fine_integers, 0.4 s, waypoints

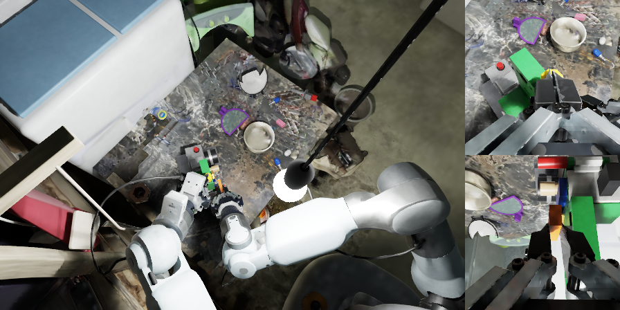R 621 -135 202, 53 -46 -71, 65 76 0, 9. L 657 -126 302, 13 -73 -67, -98 -17 -1, 0. Camera 483 17 1099, 17 -28 -94, -85 -53 0
62117,-13539,20249,8323,22354,-3425,928,65712,-12568,30245,18948,-15936,8478,0

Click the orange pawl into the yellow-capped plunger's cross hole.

62455,-13326,20249,8277,22418,-3363,0,65712,-12568,30245,18967,-15833,8602,0
